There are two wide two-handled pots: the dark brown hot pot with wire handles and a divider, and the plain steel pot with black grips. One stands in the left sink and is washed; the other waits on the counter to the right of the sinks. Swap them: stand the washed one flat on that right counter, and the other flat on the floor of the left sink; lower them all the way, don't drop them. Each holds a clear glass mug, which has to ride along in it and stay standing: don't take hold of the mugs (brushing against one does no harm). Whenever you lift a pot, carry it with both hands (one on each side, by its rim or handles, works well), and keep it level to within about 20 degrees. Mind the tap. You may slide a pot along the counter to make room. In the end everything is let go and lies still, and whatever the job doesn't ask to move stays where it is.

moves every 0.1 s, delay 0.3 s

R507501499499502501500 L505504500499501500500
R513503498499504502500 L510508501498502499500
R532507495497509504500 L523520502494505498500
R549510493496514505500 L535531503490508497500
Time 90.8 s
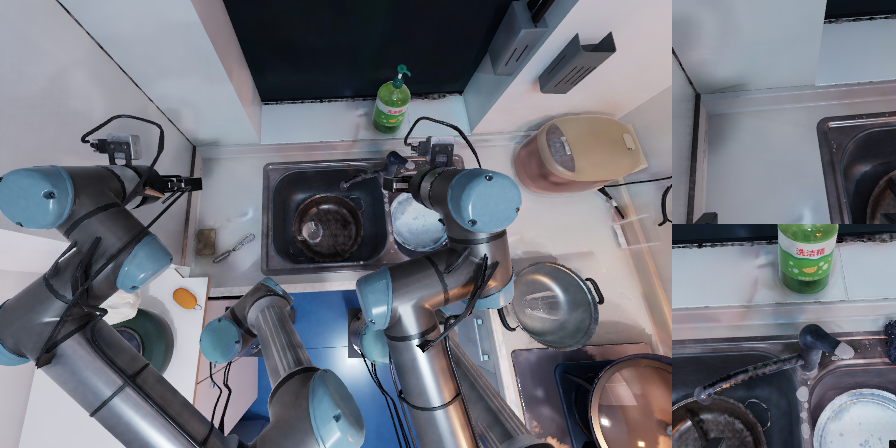C574 R542647317498588548600502500088 L408646317500588547600502497087

R572515489494521508500 L552544504486511496500
R590518487492526510500 L564555504483514496500
R603520484491530512500 L573562504481516495500
R611522483491533513500 L579567504479517495500
R616523481491534513500 L582569504478517495500
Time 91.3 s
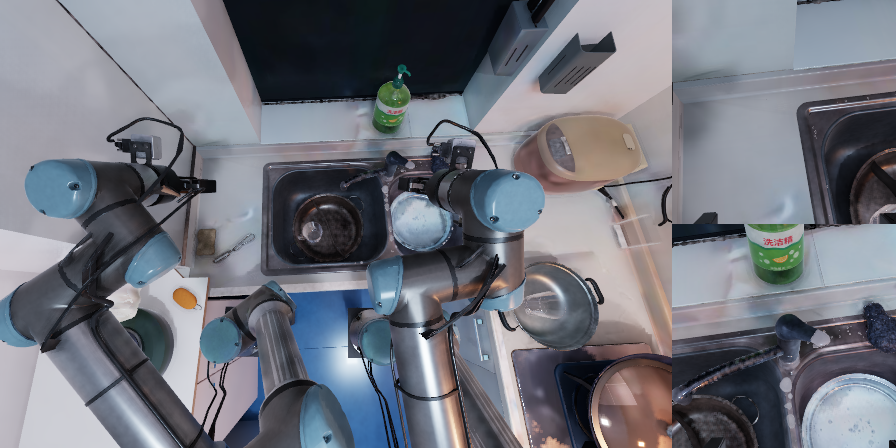C574 R556650315500590544599507486087 L418654318505592539599499489087

R618523481491535514500 L583570504478517495500
R618523480490535514500 L583569504478517495500
R616524480490534514500 L582569504478517495500
R604522482491530512500 L573562503481516495500
R592520484492527511500 L565555503483514496500
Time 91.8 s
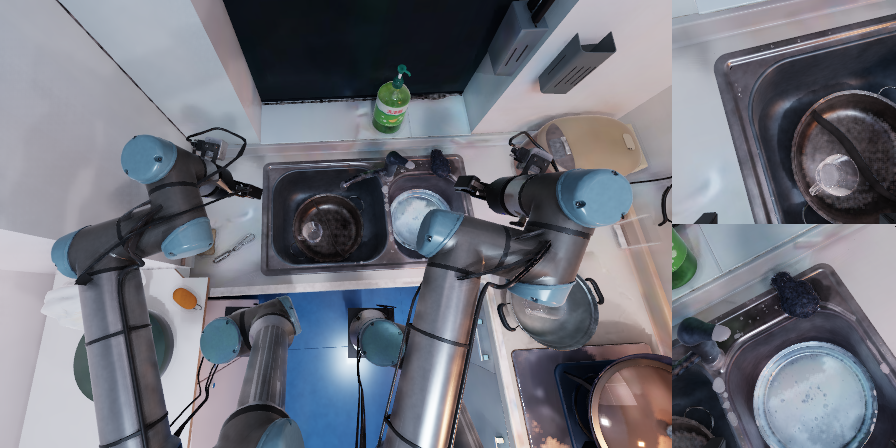C574 R589656310501594535586517452087 L442674320516597516596489473087

R571515487494521508500 L550541503487511496500
R555512490496516506500 L539531503490508497500
R538508493497511504500 L527521502493506498500
R526506495498508503500 L519515502495504499500
R517504497498505502500 L513509502497503499500
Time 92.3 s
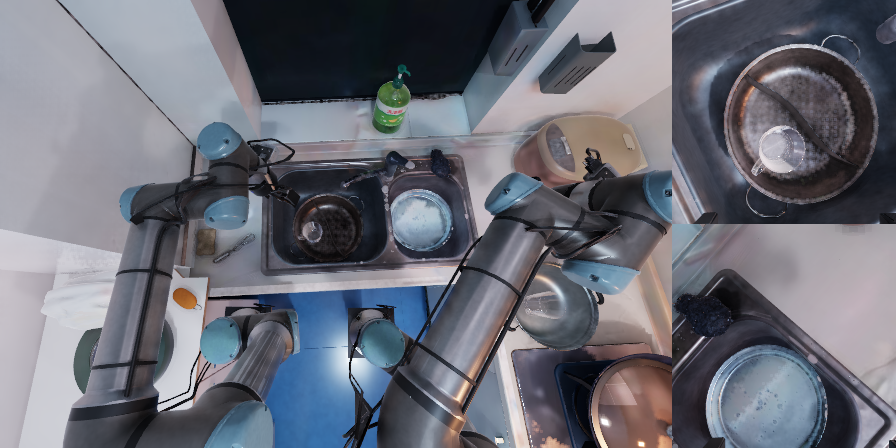C574 R617662305499596527567520429087 L461691320521598495590479462087

R511502498499503502500 L509506502
R507501499 L505504502
R504501499 L503502502
R503500500 L502501501
hold
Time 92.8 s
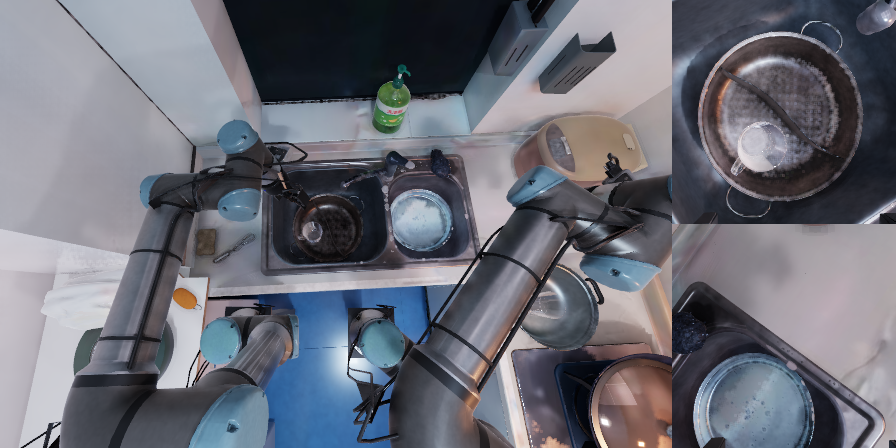C574 R624664304498597525562521424087 L466695320522597490588476460087

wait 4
R502504495499499499500
R503508490498497498500
R508519476495491496490
R513530463493487494490
R519542447490480492480
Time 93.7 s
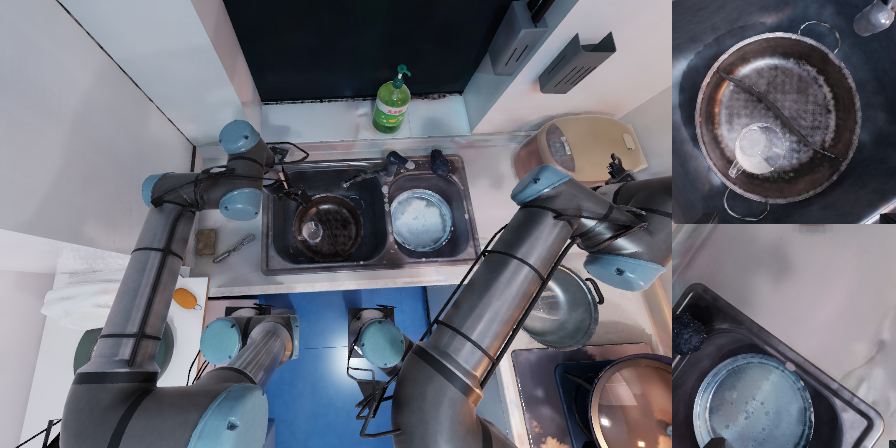C574 R625664304498597525562521424087 L467695321522597490588476460087

R523552435488476490480
R527559426486472489478
R528563421485470489479
R529564418485469488478
R529565417484469488479
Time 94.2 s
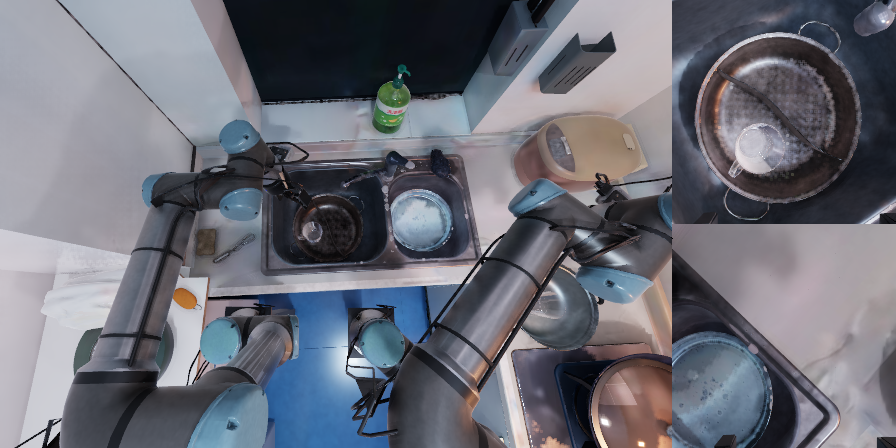C574 R630675290502599515576509435068 L467695321522597490588476460087

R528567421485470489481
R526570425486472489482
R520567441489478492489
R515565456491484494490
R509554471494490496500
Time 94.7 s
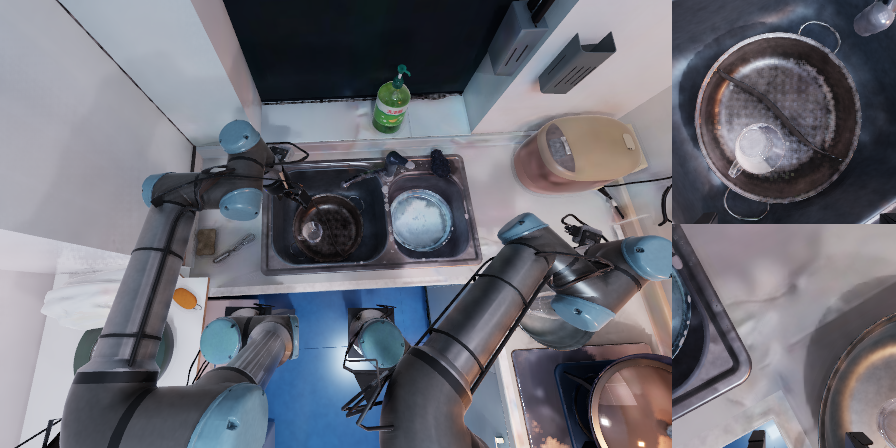C574 R639695266511599502592490462046 L467695321522597490588476460087

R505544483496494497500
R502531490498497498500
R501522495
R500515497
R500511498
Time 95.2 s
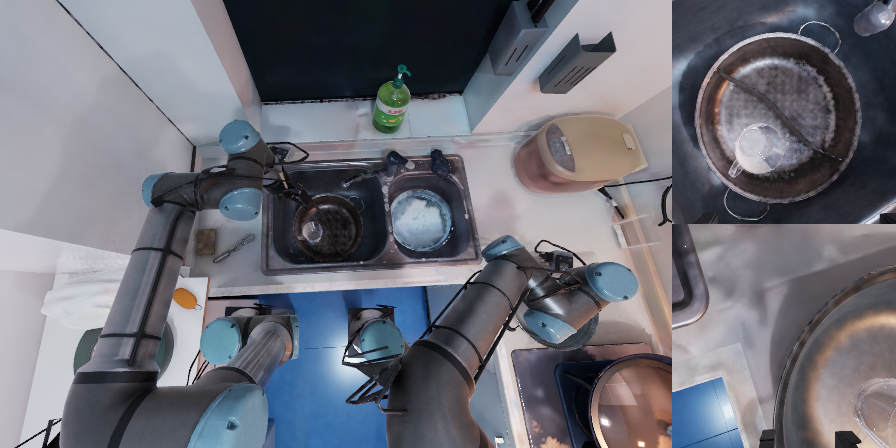C574 R642712255517599496596483476036 L467695321522597490588476460087

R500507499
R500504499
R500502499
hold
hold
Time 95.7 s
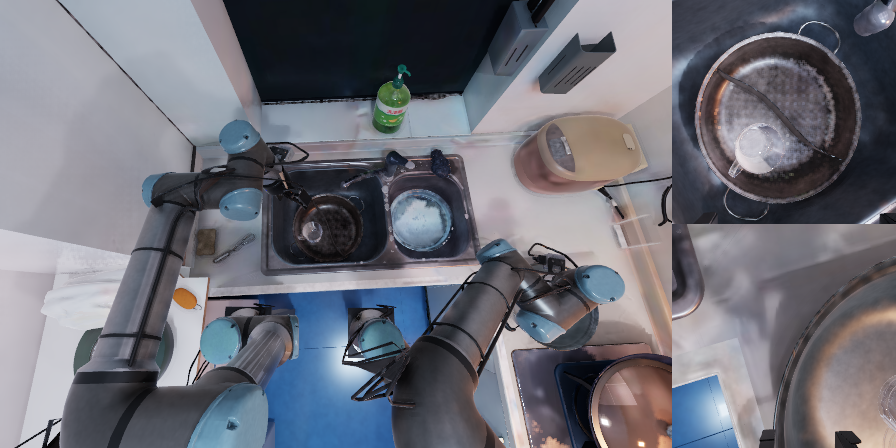C574 R643715255517598496596482477036 L467695321522597490588476460087

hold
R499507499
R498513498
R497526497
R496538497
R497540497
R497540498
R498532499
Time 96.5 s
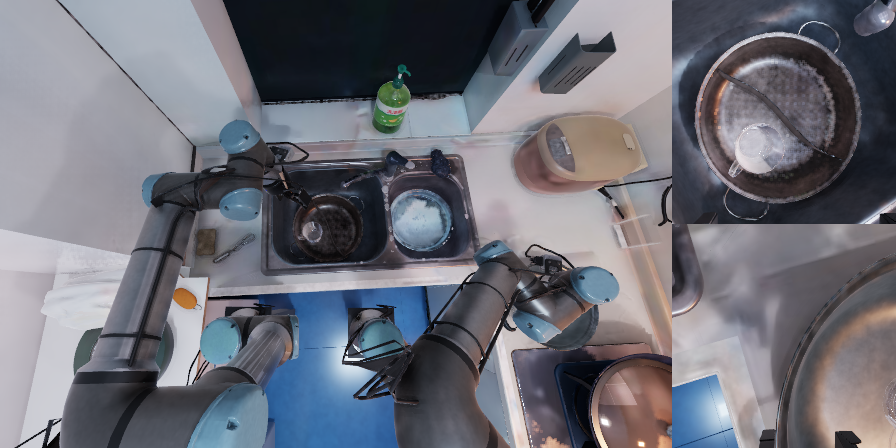C574 R642720254517598496596482477036 L467695321522597490588476460087

R499524499
R499517500
R500511500
R500506500500500500486
R500501500500500500486
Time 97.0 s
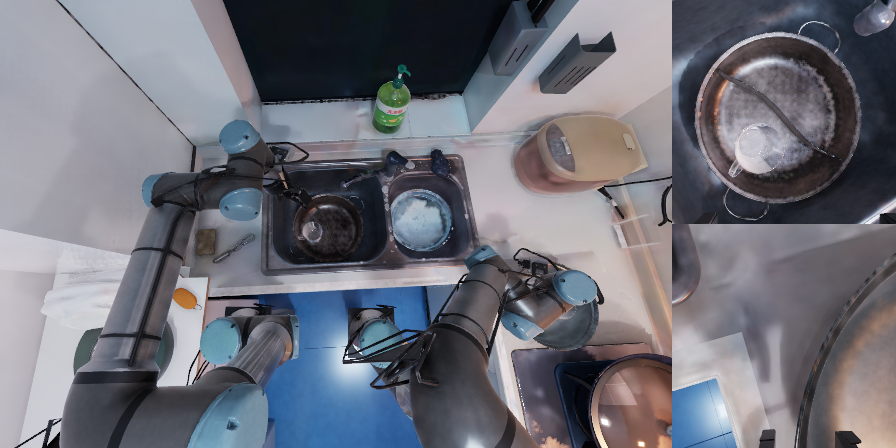C574 R641729254517598496596482477036 L467695321522597490588476460087

R500498500500500500464
R500497500500500500464
R500495500500500500477
R500493501500500500478
R497493499500499500489
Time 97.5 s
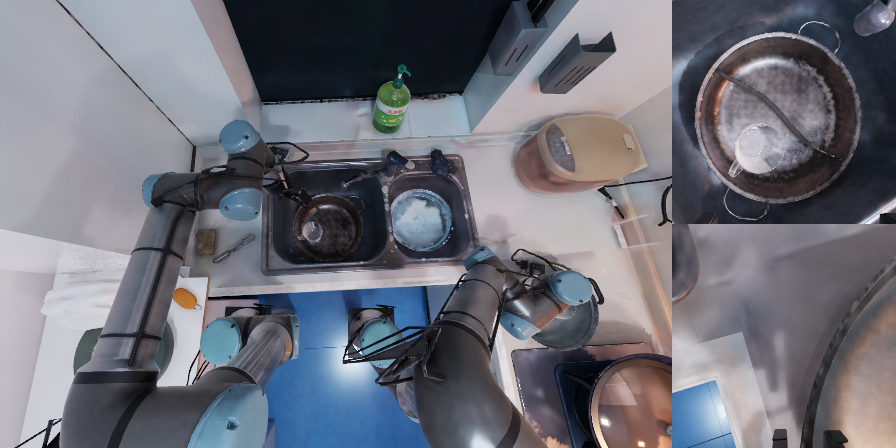C574 R641731253517598496596482477022 L467695321522597490588476460087

R493493497500498500489
R483495490500495500490
R474497485500493501490
R466498480500491501490
R461499477500490501490
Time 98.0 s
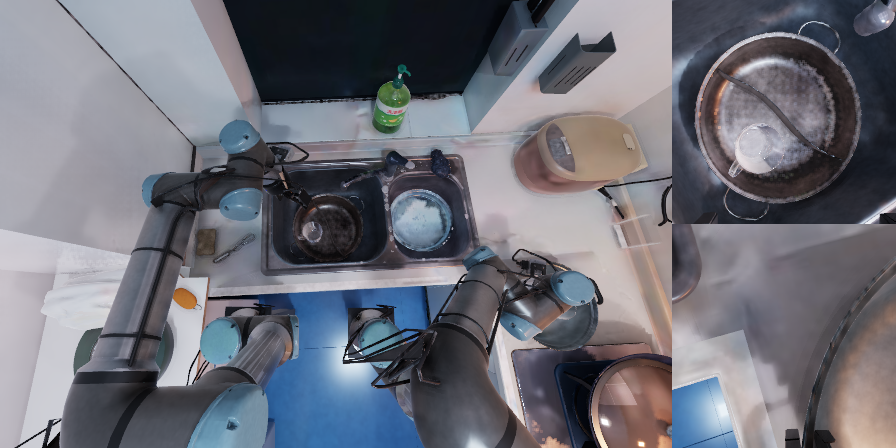C574 R641729253518598496596482478010 L467695321522597490588476460087

R464499479500491500490
R469500482500492500490
R477500487500494500490
R483500491500496500490
R488500494
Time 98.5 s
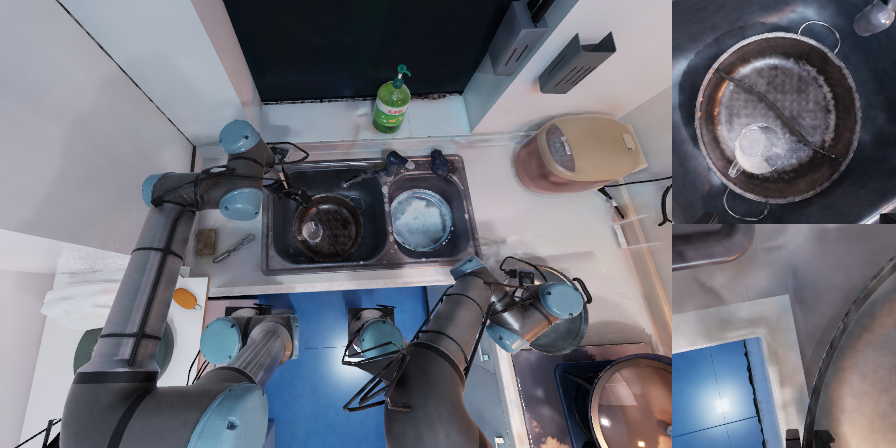C574 R631729247518598497598482487010 L467695321522597490588476460087

R491500495
R494500497
R496500498
R497500499
R498500500
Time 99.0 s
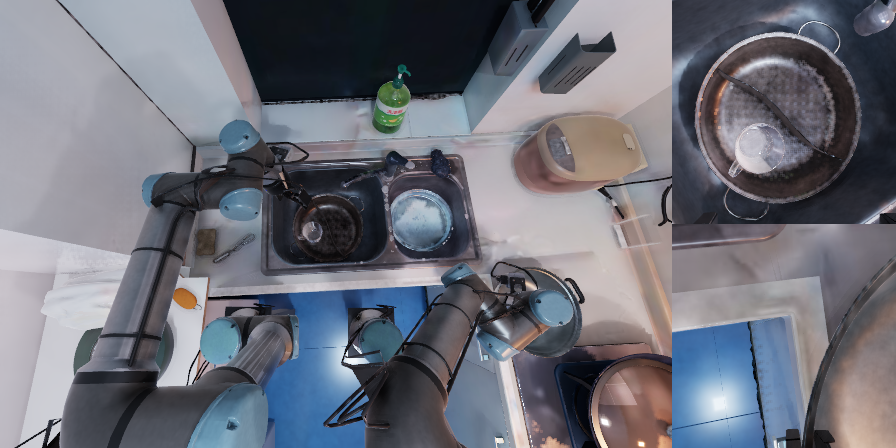C574 R627729244518598498598482490010 L467695321522597490588476460087

hold
hold
hold
R499502501501499501526
R500503500501499500526
R500504500500499500526
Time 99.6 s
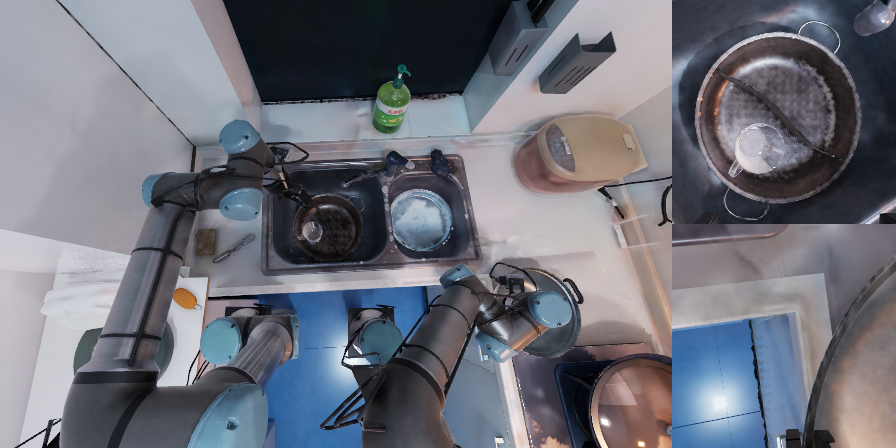C574 R626729244518598498598482490010 L467695321522597490588476460087

R500504500500500500526
R501496500500500500515
R501488500
R501468500
R501448500
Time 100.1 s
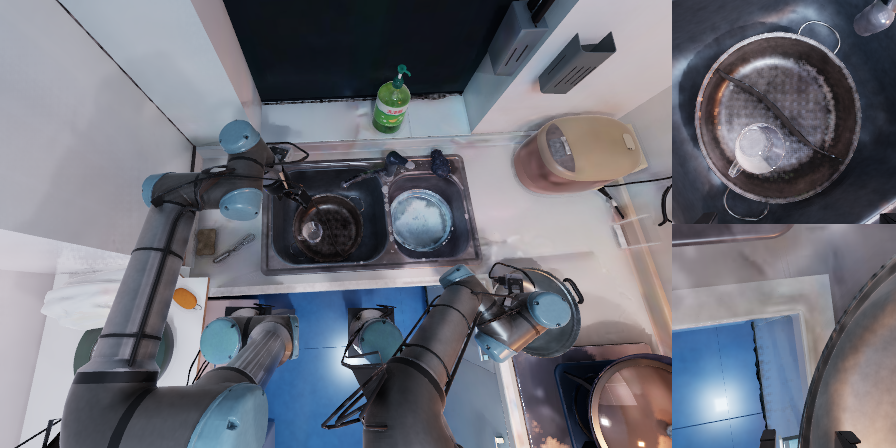C574 R626730244517598498598483491036 L467695321522597490588476460087

R492436505500501500500
R483429509500503501500
R462441520500506502500
R443455529499509503500
R424474539499512504500
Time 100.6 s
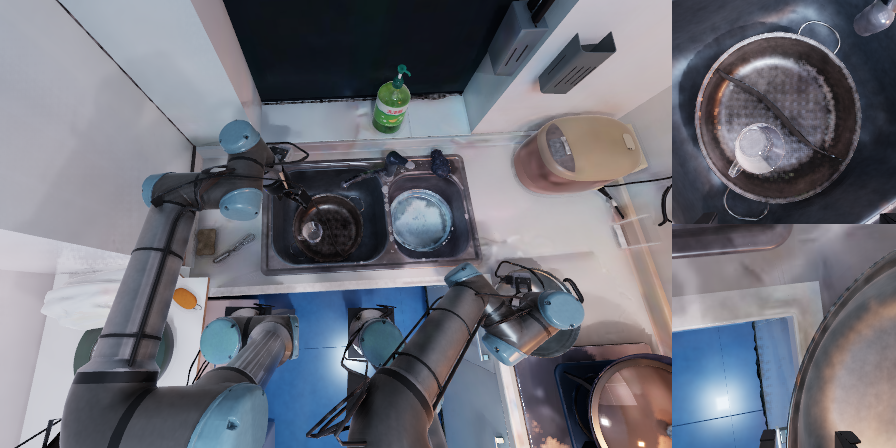C574 R624717245517599498598483490036 L467695321522597490588476460087

R410488545499514505500
R402498549499515505500
R397504551498516506500
R395506552498516506500 L499504505502501500495
R394507552498516506500 L498508510505502500495
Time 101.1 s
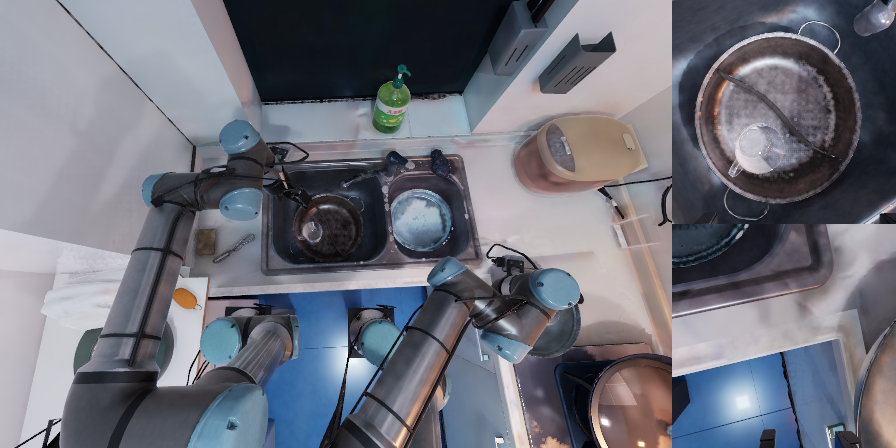C574 R604707256512599496597488480036 L467695321522597490588476460087

R393507552498516506500 L496520523511504500483
R393507552498516506500 L495531534517506499483
R392507552498517506500 L493541544522508499474
R392507552498517506500 L493548550525509499475
R392510552498517506500 L493554550525510499475
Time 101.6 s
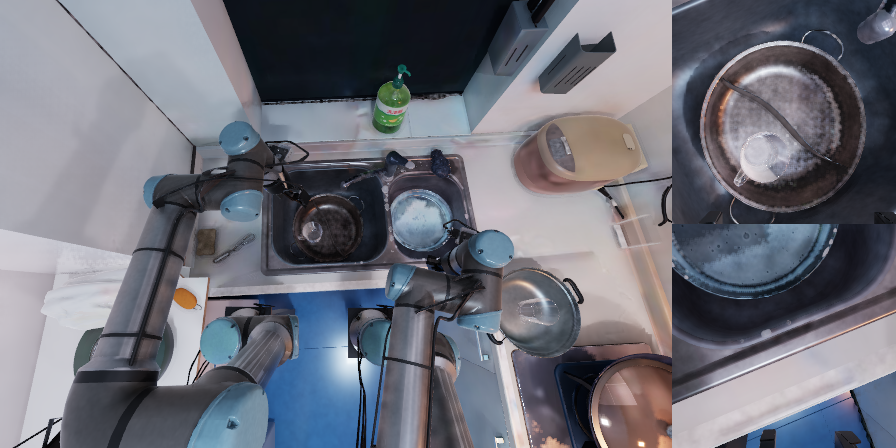C574 R572709273504600493593494464036 L466698324522597495587478456082

R392511553499516506500 L493558549524510499477
R397523552499515506500 L494563543522509499481
R403535549499514506500 L494567538519508499483
R418554541499512505500 L495571530516506499488
R433571533499510504500 L496574523513505499489
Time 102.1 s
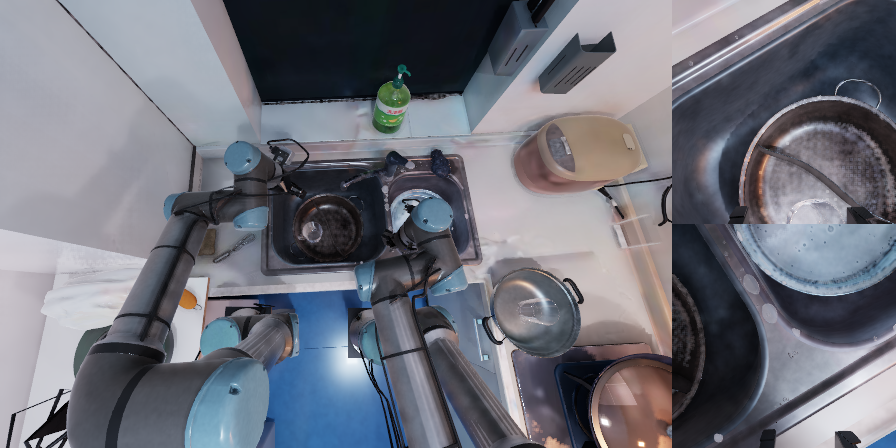C574 R540712289497600491586498448036 L464713340524595518582490444048

R453584523500507503500 L498576515509503499495
R469592515500505502500 L499578509506502499500
R483590508500503501500 L500575504503501500500
R491585503 L500572501
R496569501 L500560499
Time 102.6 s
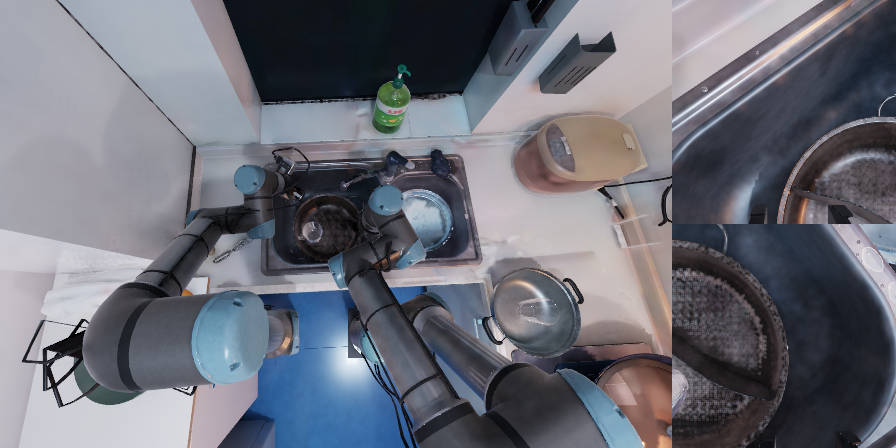C574 R519731300491599491579502439036 L463735348526591531579498439036

R499554500 L500549498
R500538500 L500535498
R500526500 L500525498
R500517500 L501517498
R500512501 L501513498
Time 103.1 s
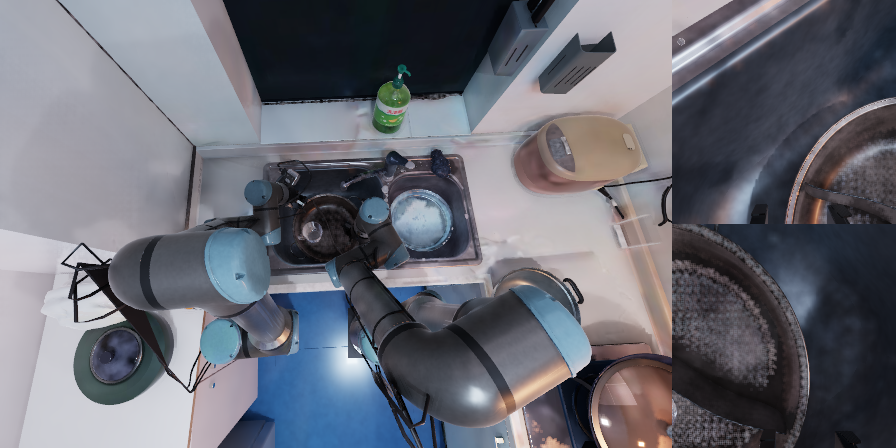C574 R516753301490599491579502438036 L463753349526591532579499438036

R500507501 L501509498
R500504501 L501506498
R500502501 L500504498
L500503498
L500502498
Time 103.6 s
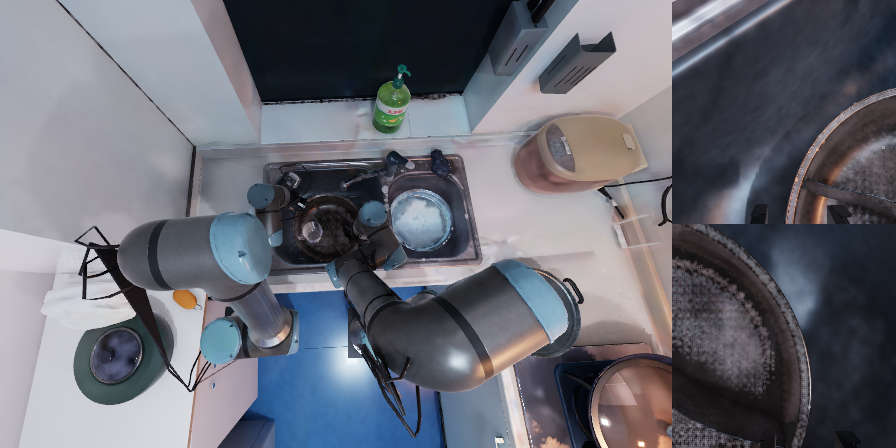C574 R516758301490599491579502438036 L463757349526591532579499438036

hold
hold
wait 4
R501506500 L500506500
R501512500 L500512501
R502528500 L500528501
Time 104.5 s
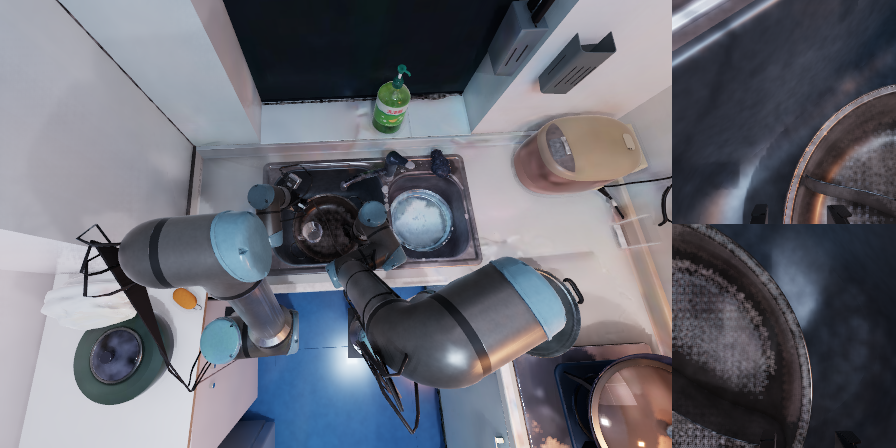C574 R516758301490599491579502438036 L463758349526591532579499438036

R502542500 L500541501
R503553499 L500552501
R503559499 L500558502
R503554499 L500553502
R502547499 L500547502
R501535499 L500535502
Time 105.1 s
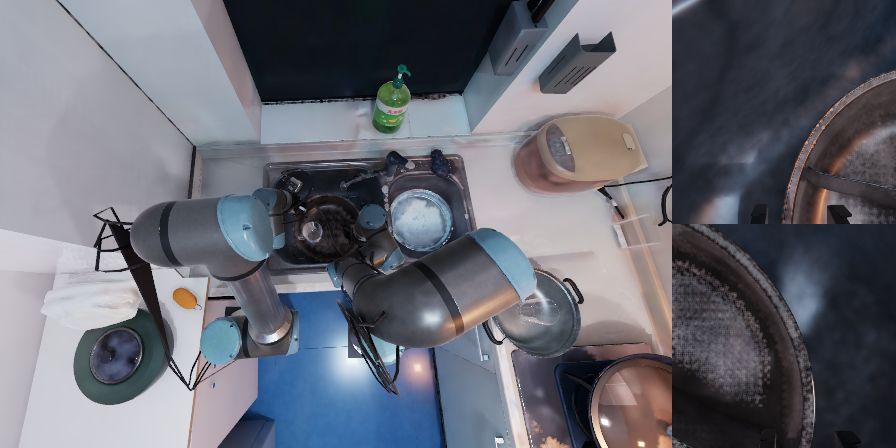C574 R517769301490599491578502438036 L463768348526591531579499438036

R501526499 L500525501
R500517499 L500517501
R500512499 L500511501
R500506500500500500487 L500505502500500500487
R500501500500500500487 L500501502500500500487
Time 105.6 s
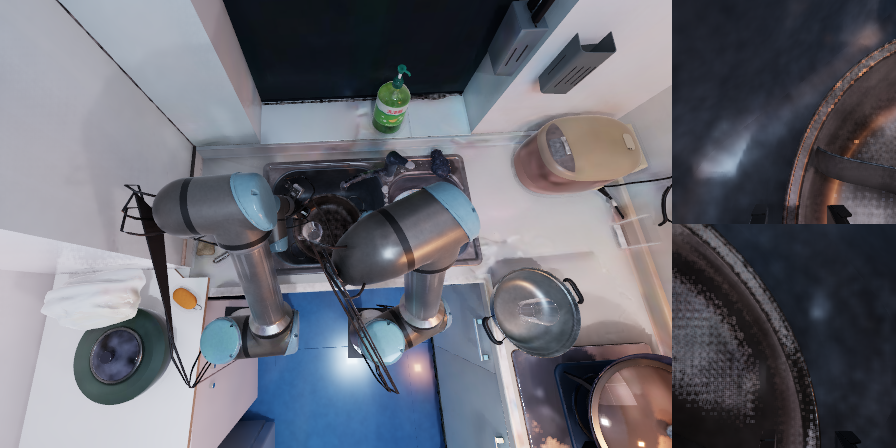C574 R517781301491599491578502438036 L463780349526591531579499438036

R500498500500500500464 L500498502500500500464
R500497500500500500464 L500496502500500500464
R500495500500500500476 L500494502500500500476
R500494500500500500477 L500492502501500500477
R498490501501500501487 L501490501501501499487
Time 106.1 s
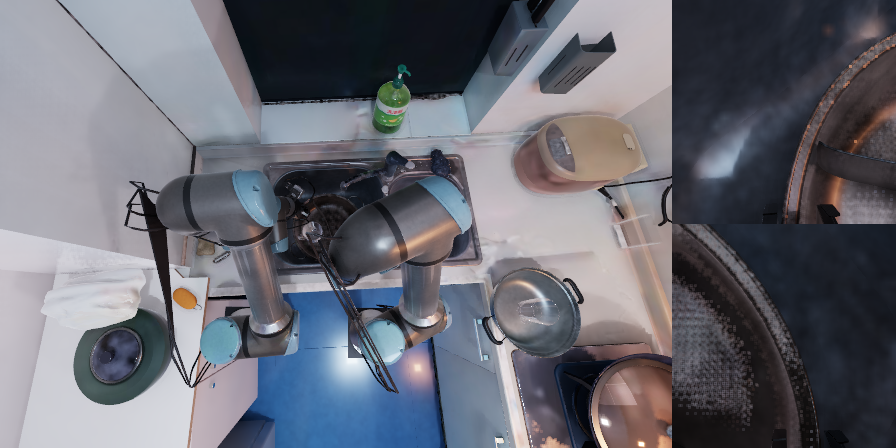C574 R517782301491599491578502438023 L463782348526591531579498438023

R498488501501500501487 L501487501501501499487
R497479501500500501487 L501478502500501499487
R496471501500501500490 L501470503
R493458501500502500490 L501457505500503500490
R491448500500503500490 L500447507500504500490
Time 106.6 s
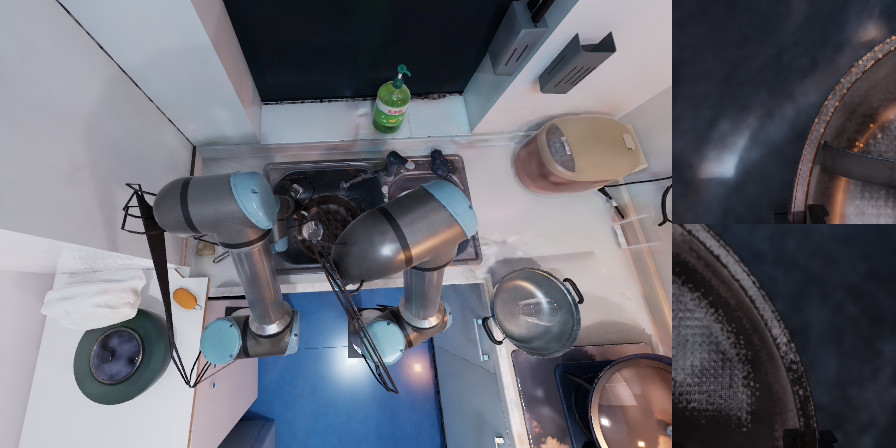C574 R518779301491599491578502438013 L462779349526591531579499438013

R489447500500504500490 L500445507501505500490
R488448499501505501490 L500447508501505500490
R489457499501504501490 L500457507501504499490
R491467499501504501490 L500466506501504499490
R493478500 L500477504
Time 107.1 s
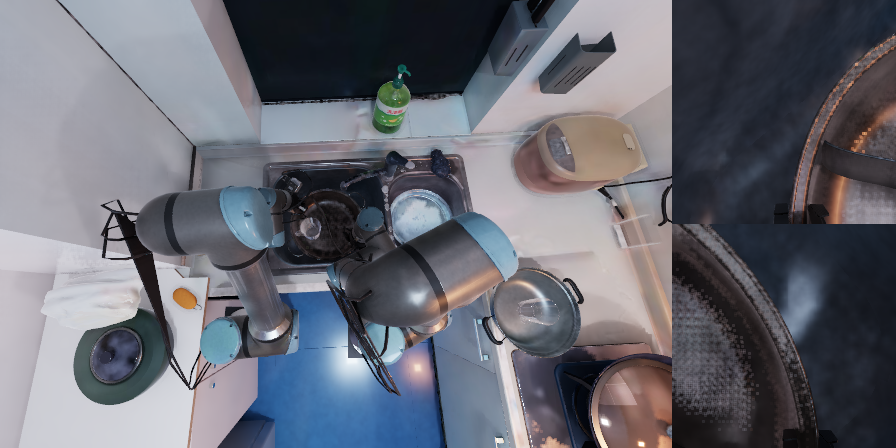C574 R516766301491599491577501436013 L462766350527591530577499436013

R495486500 L501485503
R496492501 L501491502
R497495501 L501494502
R498497501 L501496502
R498498501 L501497502
